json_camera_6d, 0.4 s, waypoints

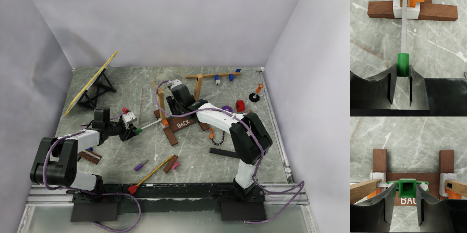R 5 -38 1028, -33 -21 92, 88 -41 22, 35. L -187 70 1014, 78 -7 62, 45 75 -49, 20. Camera 963, 1 -51 -86
{"right": {"position": [0.005, -0.038, 1.028], "rotation": [-0.334, -0.887, -0.320, 0.883, -0.413, 0.223], "gripper": 0.035}, "left": {"position": [-0.187, 0.070, 1.014], "rotation": [0.429, -0.661, -0.615, 0.455, 0.747, -0.485], "gripper": 0.020}}

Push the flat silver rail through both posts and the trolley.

{"right": {"position": [0.006, -0.039, 1.027], "rotation": [-0.333, -0.887, -0.318, 0.883, -0.412, 0.224], "gripper": 0.034}, "left": {"position": [-0.173, 0.061, 1.016], "rotation": [0.426, -0.657, -0.622, 0.456, 0.750, -0.480], "gripper": 0.000}}
